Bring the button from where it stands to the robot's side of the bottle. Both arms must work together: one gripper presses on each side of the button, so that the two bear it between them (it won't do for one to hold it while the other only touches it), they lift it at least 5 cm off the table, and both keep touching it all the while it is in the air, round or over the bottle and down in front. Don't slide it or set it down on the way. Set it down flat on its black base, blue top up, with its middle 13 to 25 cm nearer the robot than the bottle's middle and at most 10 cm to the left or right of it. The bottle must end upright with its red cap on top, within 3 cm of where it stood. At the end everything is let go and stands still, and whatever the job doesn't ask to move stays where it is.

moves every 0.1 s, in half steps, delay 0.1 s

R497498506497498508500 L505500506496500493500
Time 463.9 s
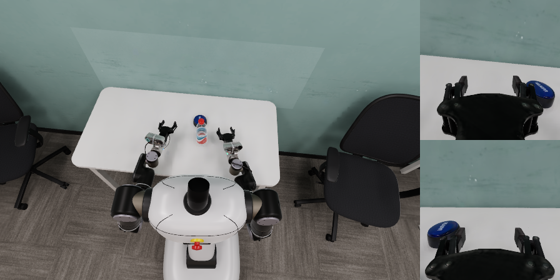C560 R526781432482508598402490482067e558764291 L445776439523508597404516522067e421758296

R492498512492496515500 L510502510491502484500
R489494521488494525500 L518500519487502474500
R489490526485494531500 L519500523486502470500
R489488529483494532500 L523498525484502468500
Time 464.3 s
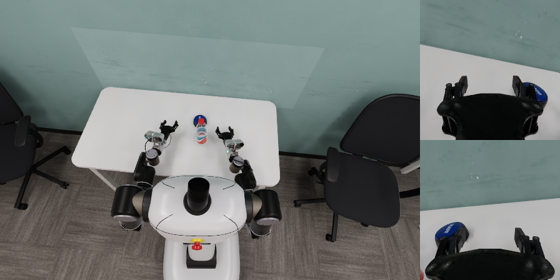C560 R523782435477513596405475480066e557764294 L448777441526512596407530521067e423758298

R489486529482494530500e506500536 L519498523481500468500
R489488529480494532500e507500537 L522496523480500470500e507500529
R488490528480494529500 L522496523480498470500e504498531
R486492529479498530500 L522498523480498470500
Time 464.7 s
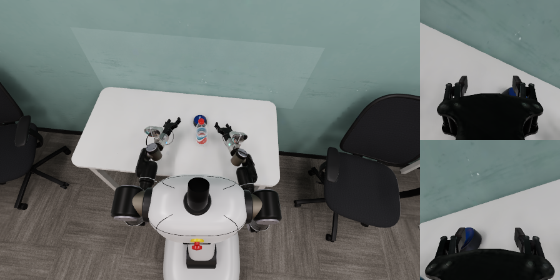C560 R520780440468520593415451482066e556764300 L452777445529520594417554515067e426758303

R486492529478500529500 L526500522480498470500
R488492528478500529500e493496542 L522498521480496470500
R488492528476500530500e497494544 L522498521480494470500e513496529
R486496526475502526500 L520498519478492471500e510496529
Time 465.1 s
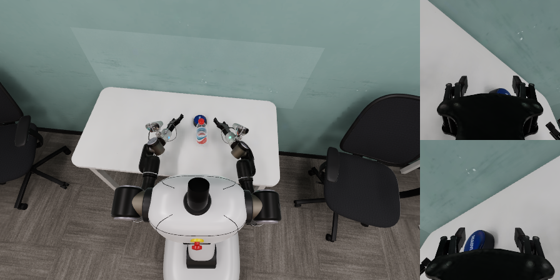C560 R517780445462528588428431491066e552764307 L457778449533527591431572504067e431758309

R485494528476504527500 L525500518478494474500
R482494528475504529500 L528498515478494471500
R485496528473506527500e491488544 L523498516477492472500
R483494526475508526500e500488544 L521498516477490472500e509492530
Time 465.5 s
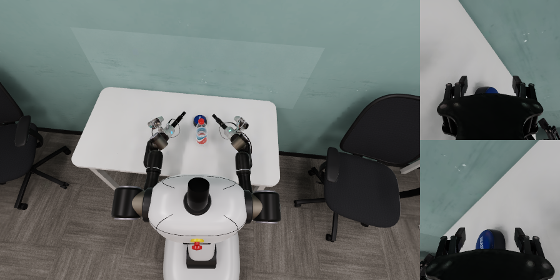C560 R513779450457537583444418507066e547762316 L462779452535535587447584487067e435757314

R485498525475506523500 L522496518478490474500e499492531
R479498525474506524500 L522502515478492477500
R483498526472510526500 L528500515477494475500
R483498526472510526500e495480545 L522500515477492475500e514488533
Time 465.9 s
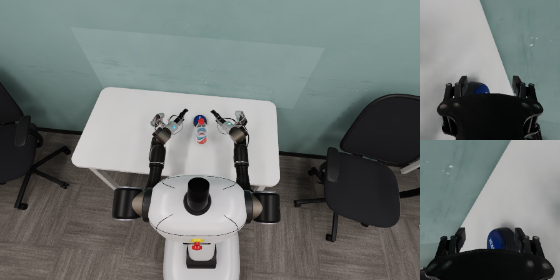C560 R510780454454545577460412527066e544759324 L467780455536543583465589470067e438756320

R482500525475510523500e510482543 L518500516478490477500e502488531
R494504517484506509500 L512502510486494488500
R488502514487504509500 L514500509489496491500
R490502512485506511500e512488525 L514502509489494488500
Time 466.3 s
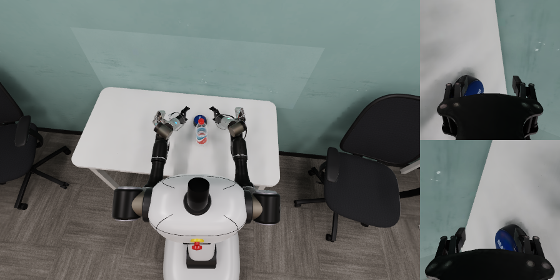C560 R507780458452550572474413542066e543756331 L470780457538549579478587456067e440754325

R491500514485506511500e519488526 L512500510488494487500e484492521
R494504511487504507500 L510502507488494490500e471494519
R491504511488506508500 L507504507489496494500
R490502512487506509500e512488522 L514502506489496491500
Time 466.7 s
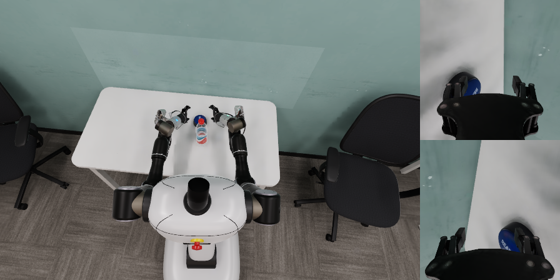C560 R505781460452554569482417552066e544754335 L472781458539552576487584448067e439753329

R493502510488504508500e523488522 L510502507492496491500
R501502507 L505498506496498496500e481496509
Le477498505
hold
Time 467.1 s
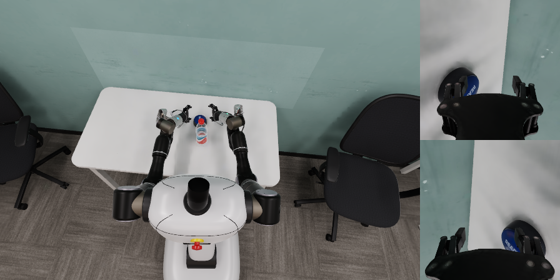C560 R504781462451556567487419557066e546752338 L474781459539554574493582444067e439751331

hold
hold
hold
hold
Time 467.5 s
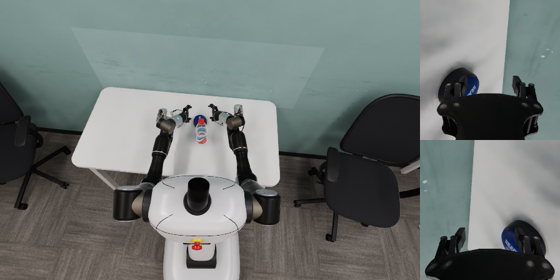C560 R504781462451556567487419557066e546752338 L474781459539554574492582444067e438751331

R500506500 L500506500
R497512500 L501512501
R496516501 L501516501
R496516501e525498504 L501516501e467496506
R497514503e530498505 L501514501e460496507
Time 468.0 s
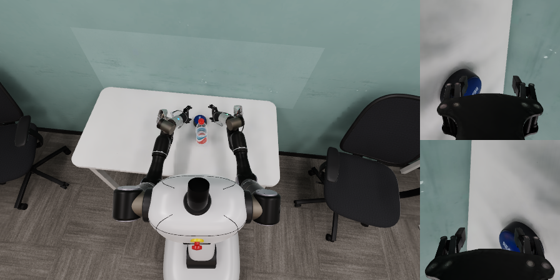C560 R503783462451555567487419557066e547752338 L474783460540554574493582444067e437751331

R501516501 L501514501
R496514498 L507514499
R499514499 L501514499
R499516499e517500501 L501516499e480496502
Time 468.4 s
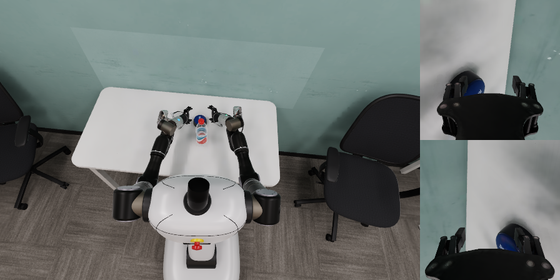C560 R503786462451556567487419557066e550751339 L474786460540554574492582444067e433751332

R497518497e521498502 L501518499e476496503
R499518499 L501518499
R496516498 L504514499
R499512499 L500512500
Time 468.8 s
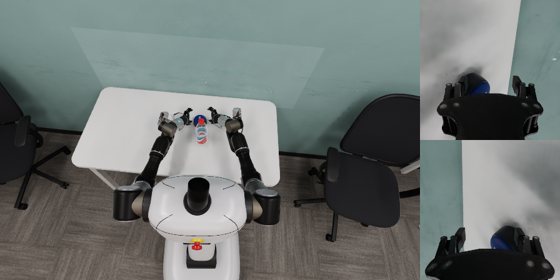C560 R503789462451556567487419557066e552751339 L475789460539555574492582444067e430750333

R499512499 L500512500
R499514499 L500514500e484496504
R499518499e514496503 L500514500e480494505
R497518500e517496503 L500516500
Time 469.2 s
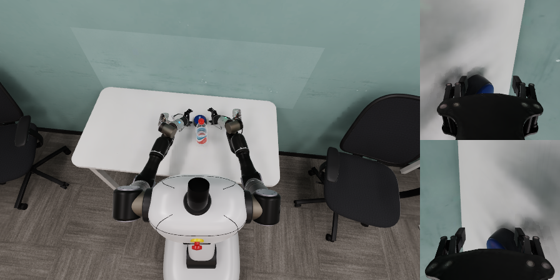C560 R503792462451556567487419557066e553751339 L475792460539555574492582444067e429750333

R500518500 L503514500
R499514499 L501516499
R500500500 L500500500
R500500500 L500500500
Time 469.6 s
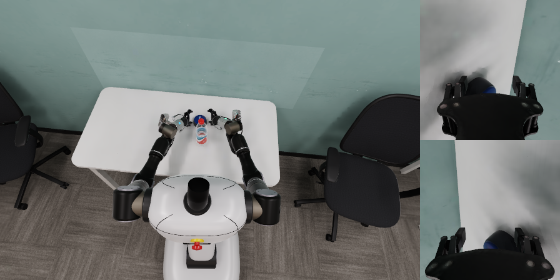C560 R503793462451555567487419557066e554750340 L475793460540554574492583444067e428749334

hold
hold
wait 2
R497494503501500501500 L503496503501500499500
R494488508 L503490506
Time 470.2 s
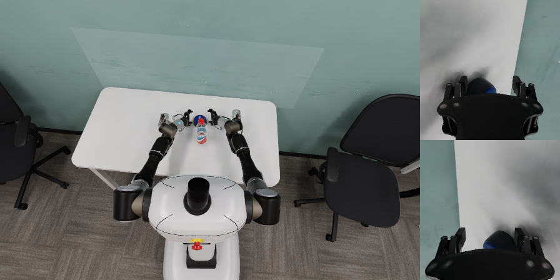C560 R503793462451556567487419557066e554750341 L475793460539554574492582444067e428749334

R491492508 L504494504
R488498505 L504500504
R483500499 L513500502
R476496498501498501500 L521496499500502497500e495494507
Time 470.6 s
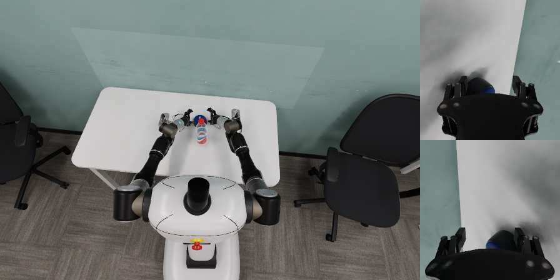C560 R501793463451555567487419557066e554750341 L475793461540554574493583444067e428749335

R468490494503496503500e506498503 L534488498502506496500e494494508
R459486491503494506500e504496504 L541482497504508496500
R455480490504490504500 L548478496503508494500
R449476490503490506500 L551472493505508493500
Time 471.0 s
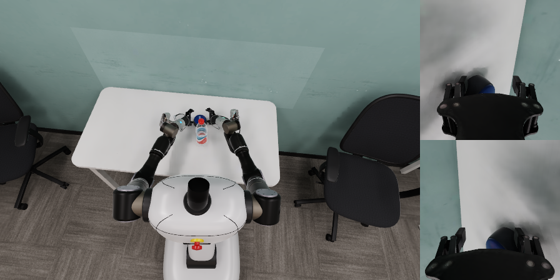C560 R500793463451555568487419557066e554749342 L477793461540554574492582444067e427748336

R451462488503492506500 L551458493505508493500
R454448488503492506500 L550446492505508493500
R454432488504492507500 L547428492503508492500e488494505
R455422487502492509500 L547418492503508492500e487494507
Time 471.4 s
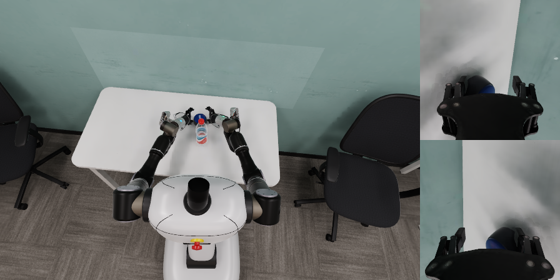C560 R499788463452556568486419557067e555749342 L477789461539554574492582444067e427748336

R457420488502492509500e510494507 L548416493505510493500
R461422490504492507500e512490510 L550418492505510493500
R457434488504490504500 L547430492505510493500
R457446488503490506500 L546440493505508490500
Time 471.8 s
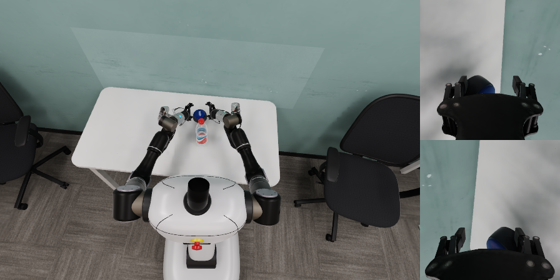C560 R500777463451555568487419557067e558748343 L477778461539555574491582444067e424747336

R457464488503492506500 L544460492503508492500
R457476488504492507500 L544470492503508492500
R458482487503492506500 L546476490503508492500
R458484487503492506500 L546478490503508492500
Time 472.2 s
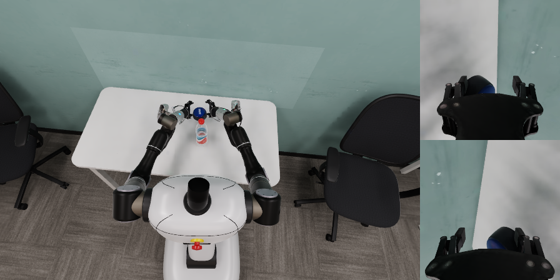C560 R499773463451555568487418556067e558748343 L476774461539554574492582444067e424746337

R458486487503492506500 L546478490503508492500
R458486487501492507500 L546480490503510492500
R458486487501492507500 L546480490503510492500
R458486487503492506500 L546480490503508492500
R458486487503492506500 L546480490503508492500
R458486487503492506500 L546480490503508492500
